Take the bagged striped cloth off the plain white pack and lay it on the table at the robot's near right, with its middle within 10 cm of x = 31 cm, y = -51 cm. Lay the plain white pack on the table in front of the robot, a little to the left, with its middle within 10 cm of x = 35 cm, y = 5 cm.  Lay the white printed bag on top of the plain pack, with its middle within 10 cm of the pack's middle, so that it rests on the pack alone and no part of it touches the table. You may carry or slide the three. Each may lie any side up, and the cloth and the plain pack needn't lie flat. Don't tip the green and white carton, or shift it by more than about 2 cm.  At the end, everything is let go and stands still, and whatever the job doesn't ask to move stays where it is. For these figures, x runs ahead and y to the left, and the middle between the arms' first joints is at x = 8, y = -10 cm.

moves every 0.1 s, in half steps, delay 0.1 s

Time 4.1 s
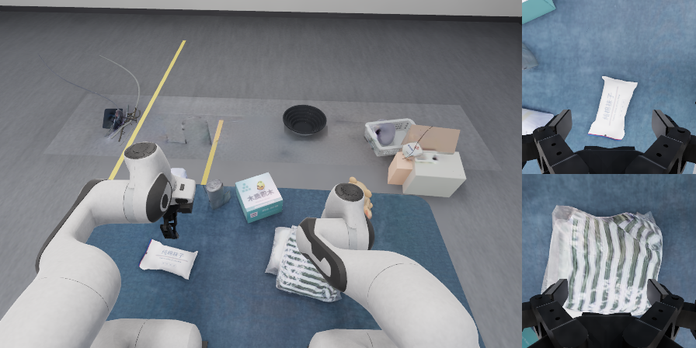C551 R549725349500600499483499402085e552604246 L431695357502600499501499400085e428610239

R484558503502506500500
R486548503502506500500
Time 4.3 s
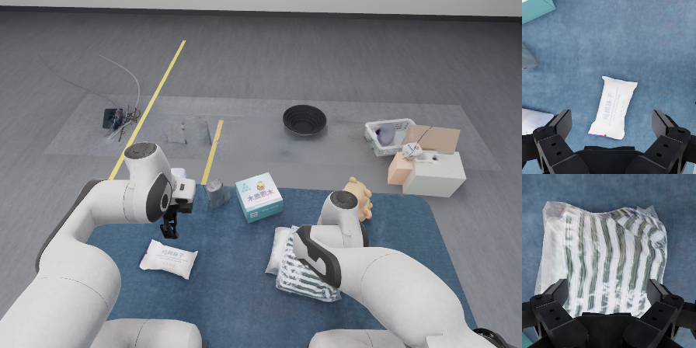C551 R548732348500600499480499402085e552603251 L431695357502600499501499400085e428610239

R488542501
R490534501500504500500
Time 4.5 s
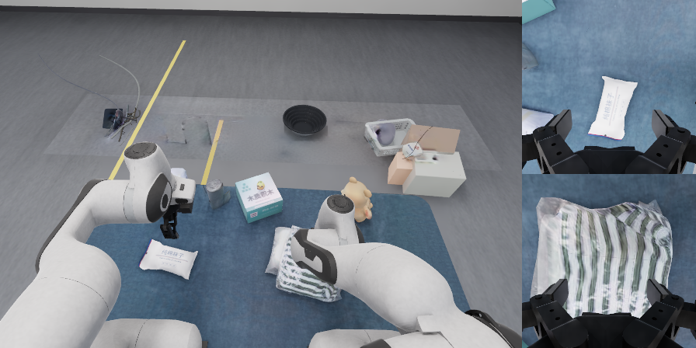C551 R546737348500600500478500402085e552602256 L431695357502600499501499400085e428610239

R492526500
R494516502
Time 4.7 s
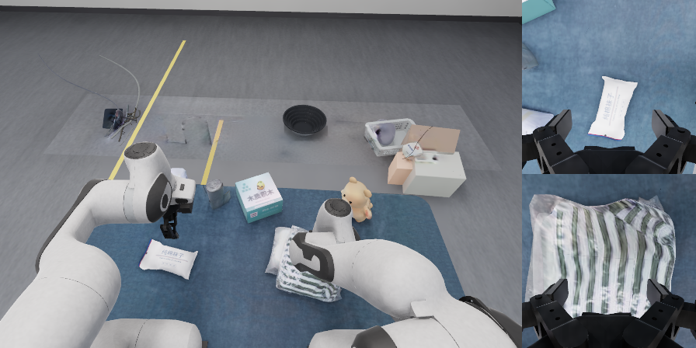C551 R546740348500600499477499403085e551602259 L431695357502600499501499400085e428610239

R494514502
R494514500502502500500
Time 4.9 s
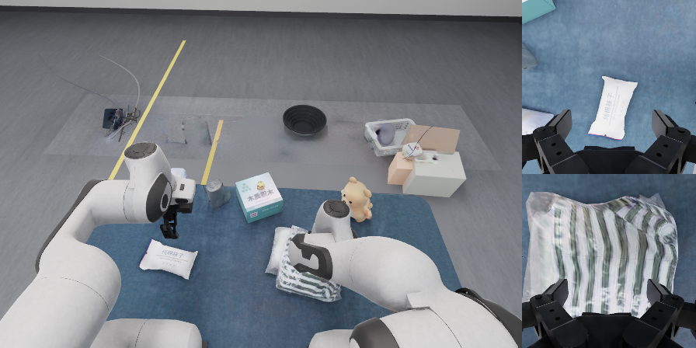C551 R545741348500600499477499403085e551601261 L431695357502600499501499400085e428610239

R494516500
R494518498500502500500
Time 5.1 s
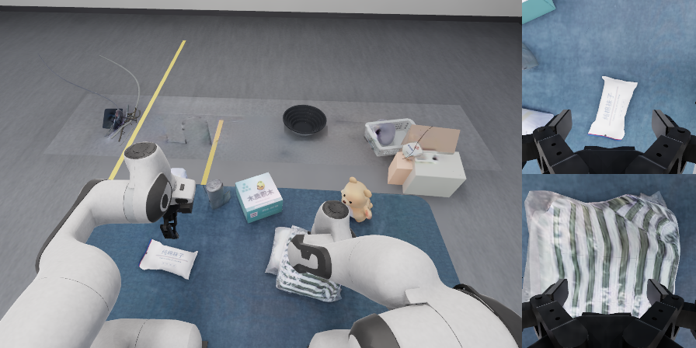C551 R545742348500600500476500403085e551601263 L431695357502600499501499400085e428610239

R496516500
R494514502500502500500
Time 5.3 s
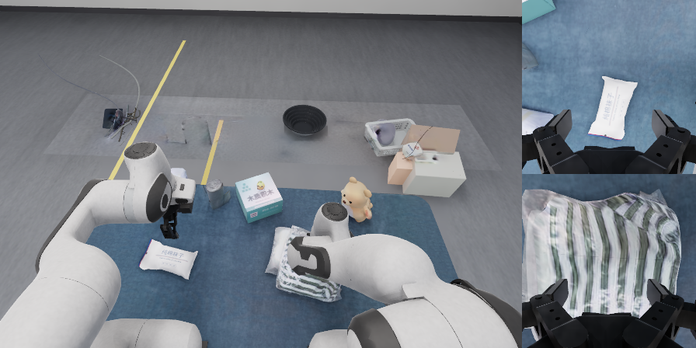C551 R545744348500600500476500403085e551601264 L431695357502600499501499400085e428610239

R496508502
R498502502
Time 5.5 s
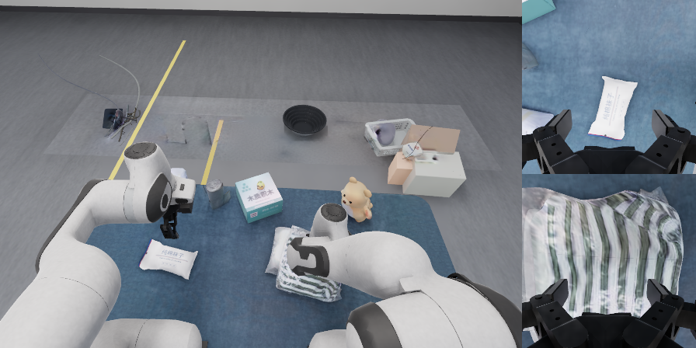C551 R544745348500600500475500403085e551601266 L431695357502600499501499400085e428610239

hold
hold
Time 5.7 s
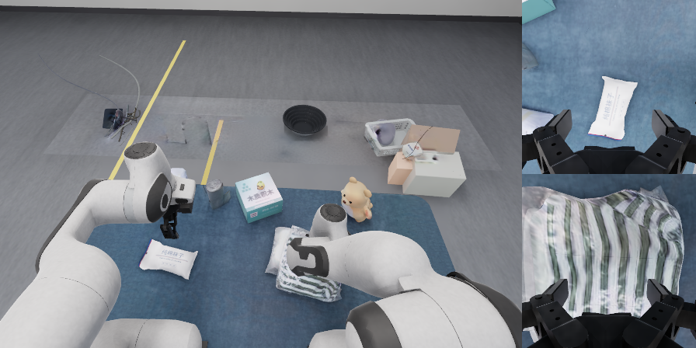C551 R544745348500600500475500403085e551601267 L431695357502600499501499400085e428610239

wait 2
R500526500
R500550500
R500562500
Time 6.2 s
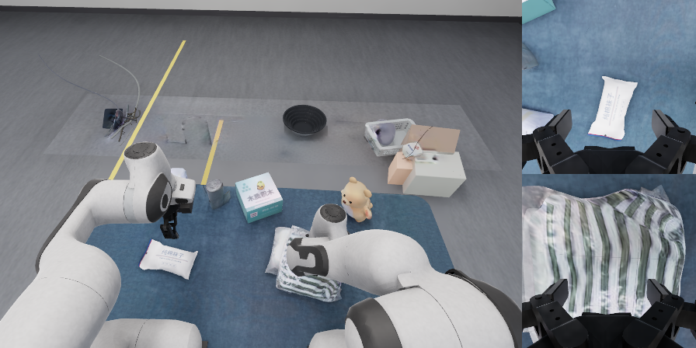C551 R544748348500600500475500403085e551601270 L431695357502600499501499400085e428610239

R500550502
R504530502
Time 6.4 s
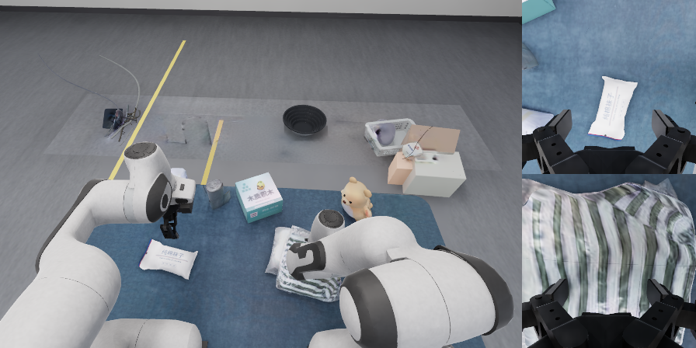C551 R544754348500600500475500403085e551602279 L431695357502600499501499400085e428610239

R508526500
R535518486
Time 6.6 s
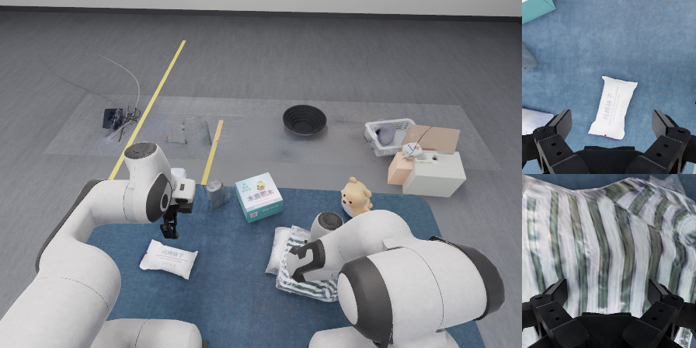C551 R544757348500600500475500403085e551602283 L431695357502600499501499400085e428610239

R559512473
R551506473
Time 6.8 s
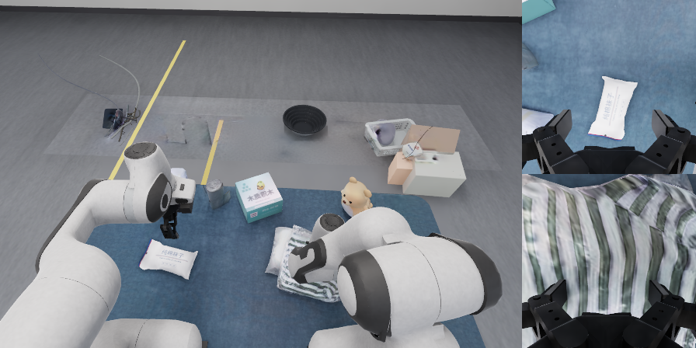C551 R548758348500600500475500403085e552603284 L431695357502600499501499400085e428610239

R547512473
R549516475
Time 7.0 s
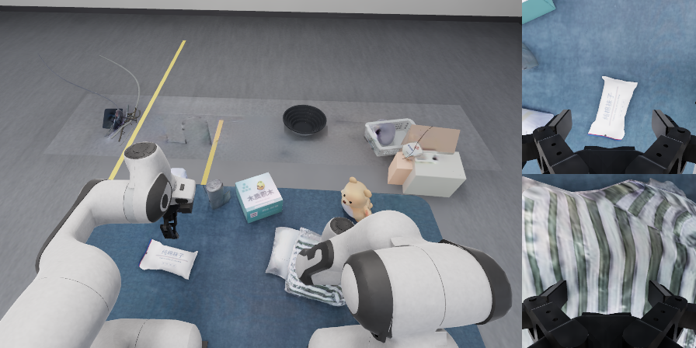C551 R553758345500600500474500403085e553602283 L431695357502600499501499400085e428610239

R560518471
R564518466
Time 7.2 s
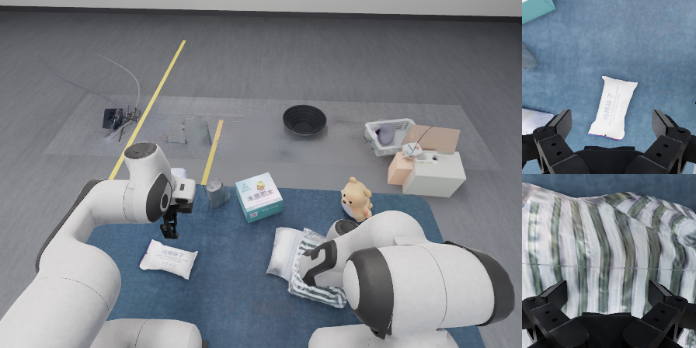C551 R558760343500600500475500403085e555602284 L431695357502600499501499400085e428610239

R556516471
R553514475
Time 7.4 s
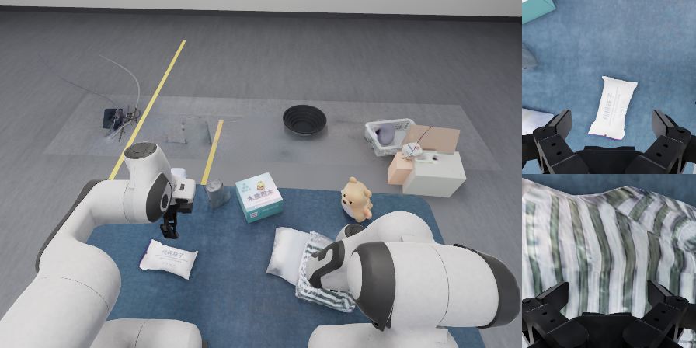C551 R564761340500600500475500403085e556603284 L431695357502600499501499400085e428610239

R559512473
R561510474498500500500
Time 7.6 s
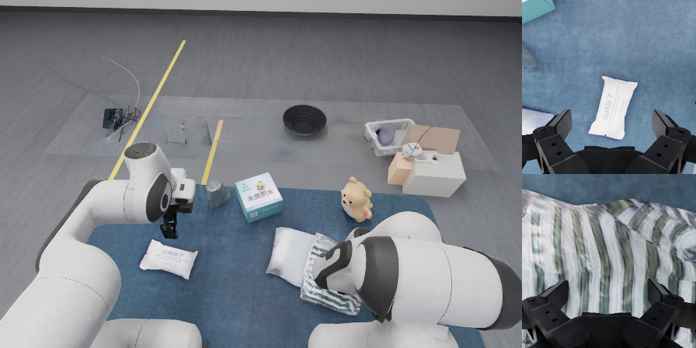C551 R570762338500600499474499403085e558603285 L431695357502600499501499400085e428610239

R543508482
R516506491
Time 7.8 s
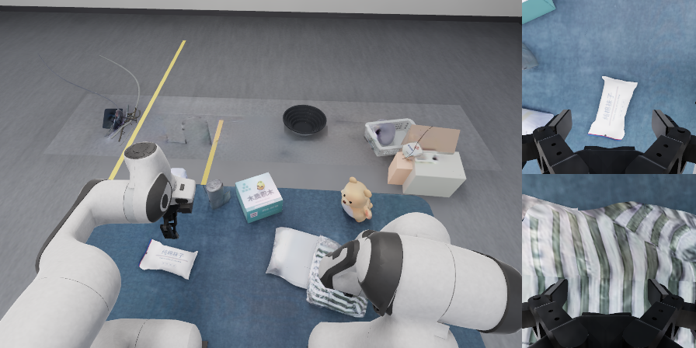C551 R576763335500600499474499403085e560603285 L431695357502600499501499400085e428610239

R492504500
R494502498
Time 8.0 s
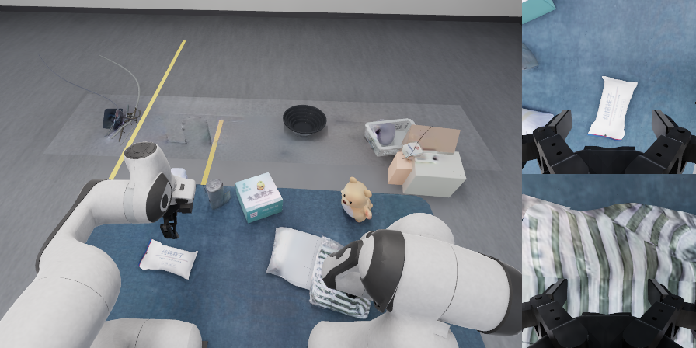C551 R577763335500600499474499403085e561603286 L431695357502600499501499400085e428610239

R496502498
R496502498
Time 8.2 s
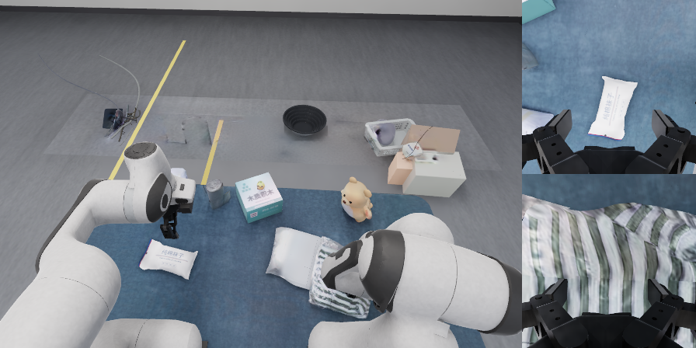C551 R577763335500600499474499403085e561603286 L431695357502600499501499400085e428610239

R498502498
hold
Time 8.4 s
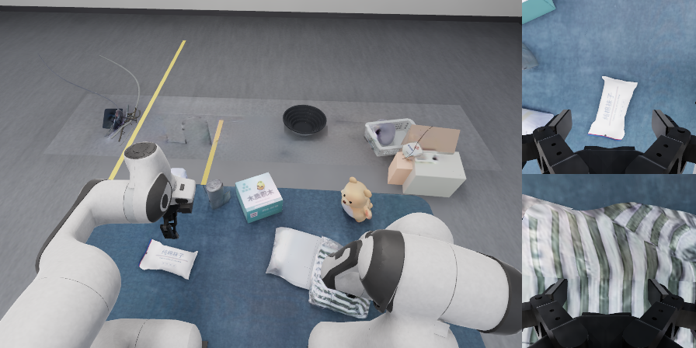C551 R577763335500600499474499403085e561603286 L431695357502600499501499400085e428610239

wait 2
R524504495
R550504491502498500500
